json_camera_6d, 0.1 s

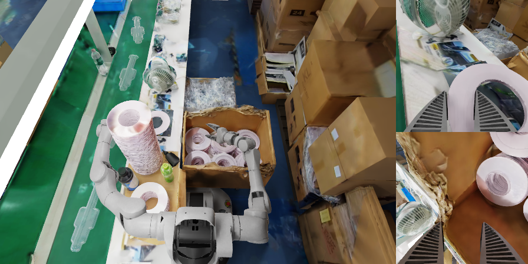R 67 -13 1504, -64 -25 72, -7 96 27, 70. L -358 -96 1529, 45 -20 87, 87 31 -38, 52. Camera 1321, 1 -52 -86
{"right": {"position": [0.067, -0.013, 1.504], "rotation": [0.761, -0.122, 0.638, -0.073, 0.960, 0.272], "gripper": 0.070}, "left": {"position": [-0.358, -0.096, 1.529], "rotation": [0.190, -0.930, -0.315, 0.871, 0.307, -0.383], "gripper": 0.052}}

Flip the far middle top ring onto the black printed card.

{"right": {"position": [0.122, 0.008, 1.531], "rotation": [0.849, -0.160, 0.504, 0.025, 0.964, 0.264], "gripper": 0.072}, "left": {"position": [-0.359, -0.080, 1.552], "rotation": [0.216, -0.925, -0.312, 0.871, 0.327, -0.367], "gripper": 0.042}}
